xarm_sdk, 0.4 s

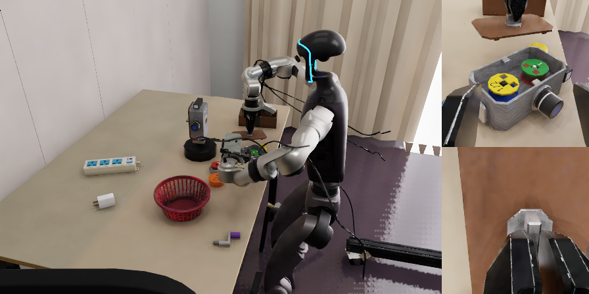R 266 -75 89, 1 5 -100, -55 83 3, 7. L 229 154 136, 14 -98 -16, -99 -15 5, 53. Camera -97 1120 756, 32 -80 -51, -93 -37 0
right.set_servo_cartesian([266.4, -74.9, 88.6, 178.0, 2.0, -146.4])
right.set_gripper_position(72)
left.set_servo_cartesian([228.6, 153.9, 135.9, 160.7, -80.5, -62.3])
left.set_gripper_position(552)

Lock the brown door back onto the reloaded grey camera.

right.set_servo_cartesian([252.9, -20.4, 103.5, 177.7, 2.3, -139.4])
right.set_gripper_position(0)
left.set_servo_cartesian([228.6, 153.8, 135.9, 160.7, -80.6, -62.4])
left.set_gripper_position(555)
